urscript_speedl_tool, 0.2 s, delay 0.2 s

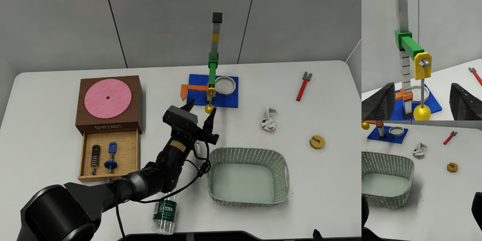R 299 630 94, -10 47 87, 99 -3 12, 100. L 36 679 409, 46 12 88, 89 0 -46, 51. Camera 880, -3 88 48, 100 3 0

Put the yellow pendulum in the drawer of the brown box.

speedl(in_tool([0.000, 0.000, 0.000, 0.00, 0.00, 0.00]), a=5) # right
rq_move(0) # right
speedl(in_tool([-0.001, -0.002, 0.009, 0.00, 0.00, 0.00]), a=5) # left
rq_move(123) # left
